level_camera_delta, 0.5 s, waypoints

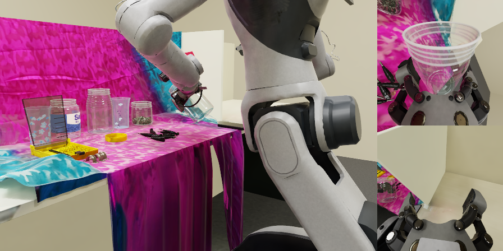R 237 -66 1646, -93 28 23, 25 3 97, 121. L 3 136 1297, 5 45 89, 76 -59 26, 105. Camera 274, 0 19 98, 100 0 0

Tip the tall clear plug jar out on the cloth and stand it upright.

L518502514520504536480
